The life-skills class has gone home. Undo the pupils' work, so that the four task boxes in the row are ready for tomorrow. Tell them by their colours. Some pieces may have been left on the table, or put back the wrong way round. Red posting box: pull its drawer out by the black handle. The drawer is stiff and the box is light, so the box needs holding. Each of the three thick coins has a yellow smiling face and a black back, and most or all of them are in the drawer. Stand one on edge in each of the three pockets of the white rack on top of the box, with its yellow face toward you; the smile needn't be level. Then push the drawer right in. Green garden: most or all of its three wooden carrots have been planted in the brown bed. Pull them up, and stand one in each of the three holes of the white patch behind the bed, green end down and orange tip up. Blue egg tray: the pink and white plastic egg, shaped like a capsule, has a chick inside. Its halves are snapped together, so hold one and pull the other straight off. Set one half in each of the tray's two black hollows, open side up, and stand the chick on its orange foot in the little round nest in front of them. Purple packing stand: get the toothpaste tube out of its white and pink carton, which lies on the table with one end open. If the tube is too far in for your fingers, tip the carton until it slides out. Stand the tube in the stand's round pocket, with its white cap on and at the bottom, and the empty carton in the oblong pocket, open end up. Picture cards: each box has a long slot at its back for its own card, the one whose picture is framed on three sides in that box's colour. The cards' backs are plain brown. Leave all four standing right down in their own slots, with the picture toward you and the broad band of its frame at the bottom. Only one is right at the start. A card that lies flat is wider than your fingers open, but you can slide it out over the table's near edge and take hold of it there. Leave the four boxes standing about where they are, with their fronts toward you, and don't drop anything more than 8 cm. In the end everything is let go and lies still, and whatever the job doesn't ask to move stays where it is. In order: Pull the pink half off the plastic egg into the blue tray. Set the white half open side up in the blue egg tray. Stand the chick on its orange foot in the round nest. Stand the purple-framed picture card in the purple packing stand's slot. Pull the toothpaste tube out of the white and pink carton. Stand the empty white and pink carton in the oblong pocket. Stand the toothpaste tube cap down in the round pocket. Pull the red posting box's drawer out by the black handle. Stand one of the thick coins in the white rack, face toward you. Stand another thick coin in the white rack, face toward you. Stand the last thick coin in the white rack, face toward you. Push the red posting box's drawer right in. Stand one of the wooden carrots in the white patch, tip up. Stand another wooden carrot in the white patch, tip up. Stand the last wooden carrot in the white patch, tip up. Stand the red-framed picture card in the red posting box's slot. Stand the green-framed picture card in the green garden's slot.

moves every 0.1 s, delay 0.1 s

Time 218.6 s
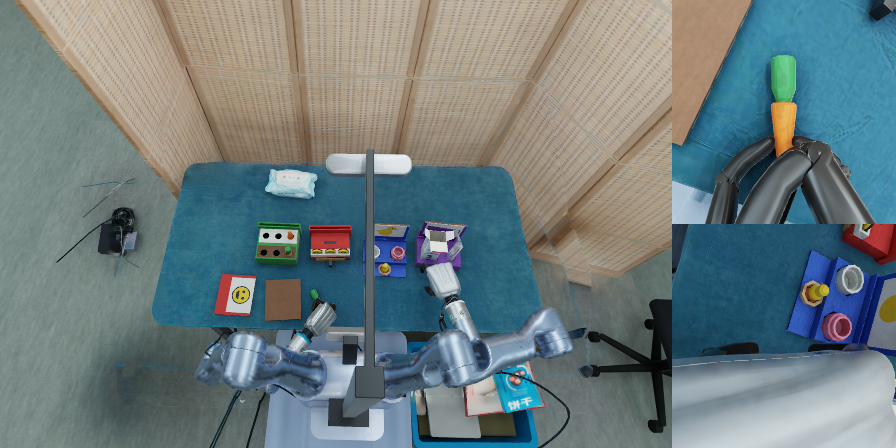C562 R572795357457587524475462589042e625725297 L487835344507592539585474546015e419767291

hold
L500486500
L499471500
L490465508496497494500
L481467515491495489500
L475471520490494487500
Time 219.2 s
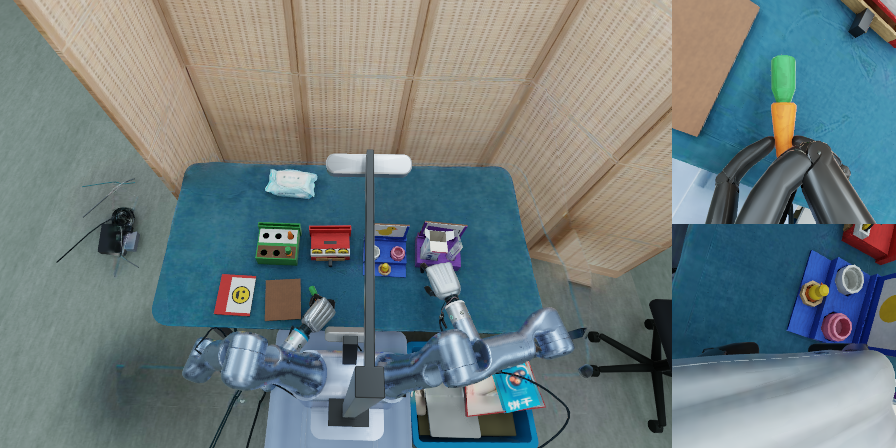C562 R572795357457587524475462589042e625725297 L484822347513593533581470551015e411760294

L475474521490494487500
L474476522490494487500
L475475522490494486500
L475476523490494487500
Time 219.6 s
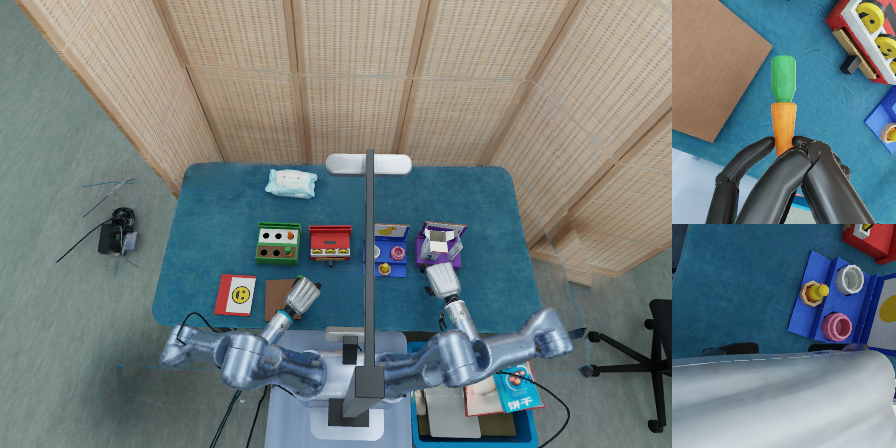C562 R572795357457587524475462589042e625725297 L475813354529593522570464562015e402748299

L476476525490494487500
L477476528490494488500
L477476529490494488500
L479479529490494489500
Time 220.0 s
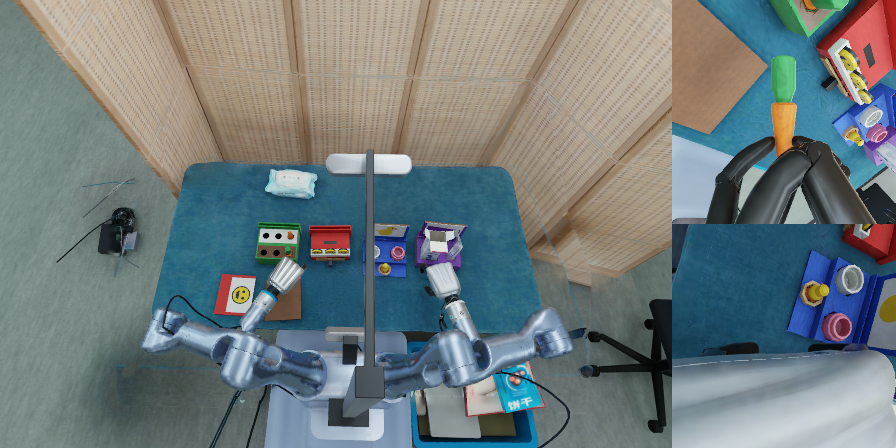C562 R572795357457587524475462589042e625725297 L465802366550586509553462575015e396731305

L480482529490495490500
L487487521493497493500
L486490523493496494500
L485491527489494489500
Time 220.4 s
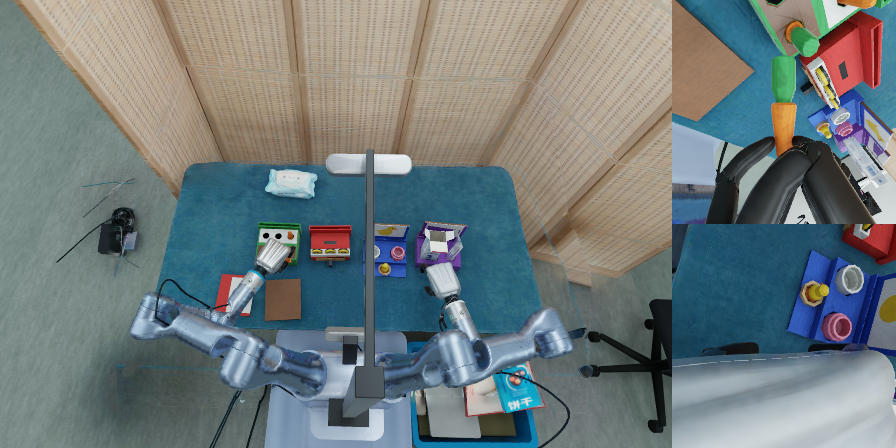C562 R572795357457587524475462589042e625725297 L460797375560580502544465583015e394720310

L488492521495496494500
L490497517494496495500
L490499520489494490500
L485498527490492489500
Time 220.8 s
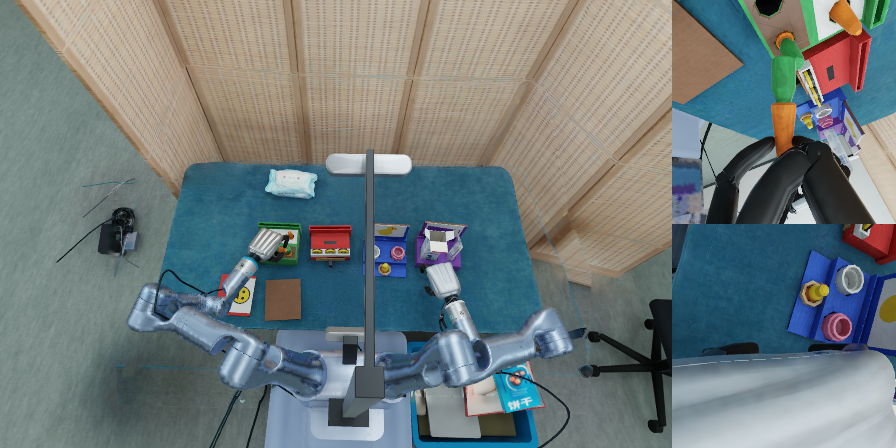C562 R572795357457587524475462589042e625725297 L455795383571571497533471590015e395714313

L488500524490492489500
L489503523489493489500
L489503525489493488500
L489504526490493488500
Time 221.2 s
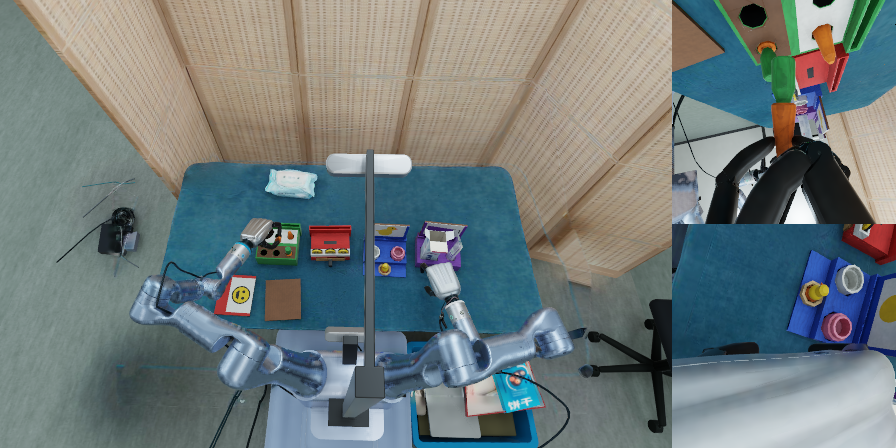C562 R572795357457587524475462589042e625725297 L450795395585553496515484598015e398712317

L491505526490494488500
L493506525491496490500
L495507521493497494500
L496508516494498496500
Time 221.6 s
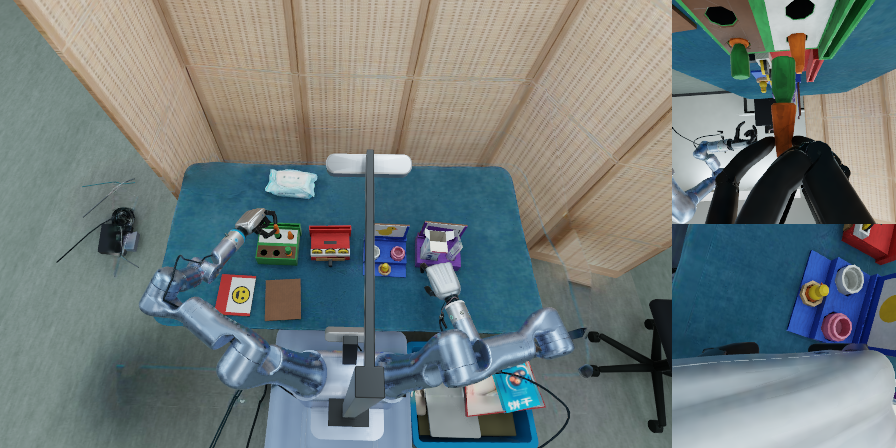C562 R572795357457587524475462589042e625725297 L447796405593537497504496600015e401714322

L497505510496499497500
L498508504
L500510501
L500510500
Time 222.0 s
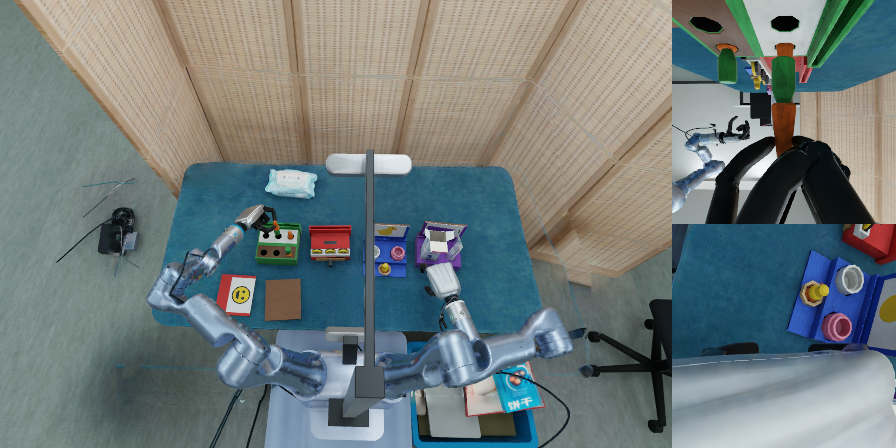C562 R572795357457587524475462589042e625725297 L446798408594534497503499600015e404716325

L500508500500500499500
L500507500
L500508500
L499508500
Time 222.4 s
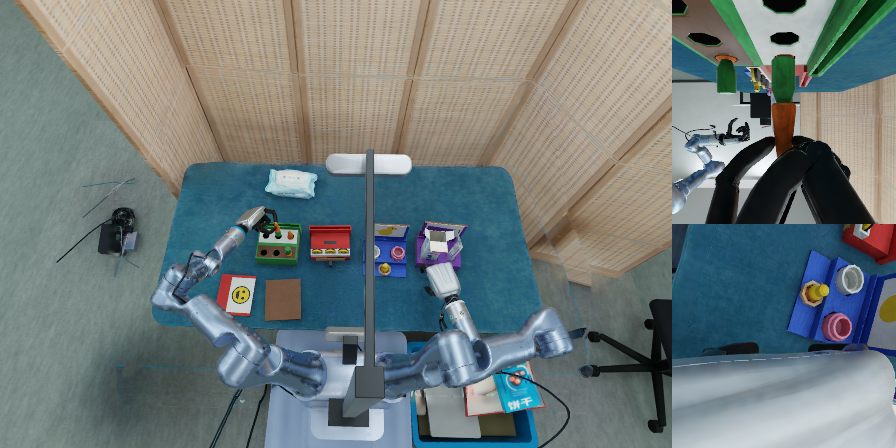C562 R572795357457587524475462589042e625725297 L446802408594534497503499600015e405719326

L500505499
hold
hold
hold
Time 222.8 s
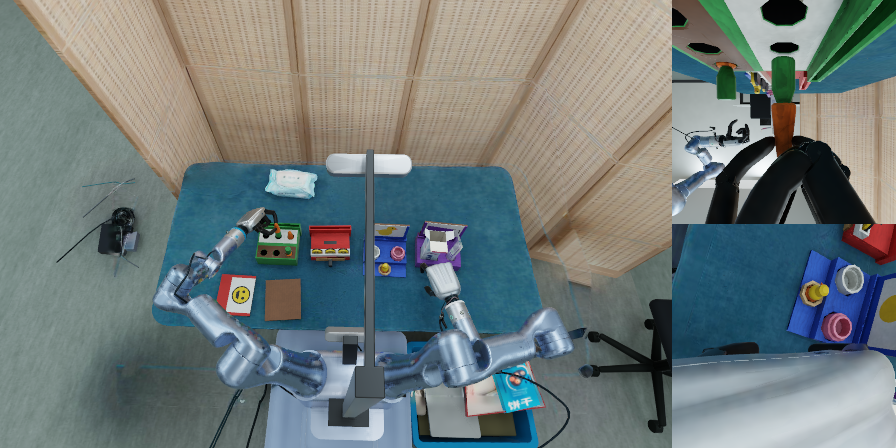C562 R572795357457587524475462589042e625725297 L446803408594533497503499600015e405721326

L498502498499500498500
L496504497499500497500
L497507498
L499507499
L500507500
